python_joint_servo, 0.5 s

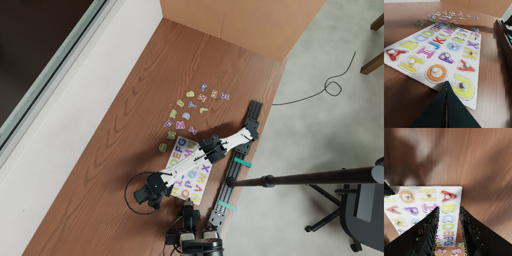R joints 54 148 139 -78 0 -40, 297 154 71, 2 5 -100, 100 8 3, 37. L joints 26 94 9 -12 62 89, 155 165 19, 34 -81 -47, -89 -44 13, 0. Camera 166 119 1115, 11 -27 -96, -92 -39 0
right.servo_j([0.951, 2.582, 2.427, -1.369, -0.003, -0.701])
right.gripper.move(0.037)
left.servo_j([0.446, 1.637, 0.150, -0.207, 1.078, 1.551])
left.gripper.move(0.000)

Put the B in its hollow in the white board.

right.servo_j([0.834, 2.256, 1.974, -1.177, 0.002, -0.585])
left.servo_j([0.443, 1.643, 0.152, -0.203, 0.956, 1.537])
